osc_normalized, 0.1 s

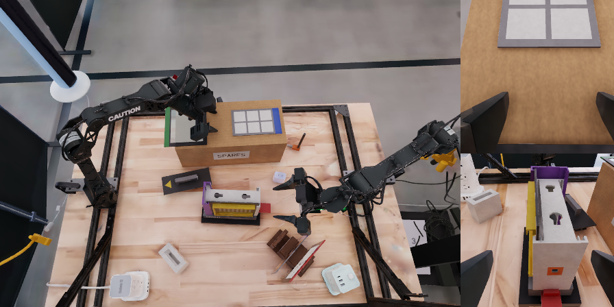R -75 -133 197, 7 91 -42, 100 -7 1, 79. L 219 56 187, 1 -64 -77, -100 -3 1, 69. Camera -291 9 1034, 41 -1 -91, -3 -100 -1

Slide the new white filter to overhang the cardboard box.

[0.000, 0.000, 0.000, 0.000, 0.000, 0.000, -1.00, 0.006, -0.042, -0.004, -0.086, -0.005, 0.004, -0.75]
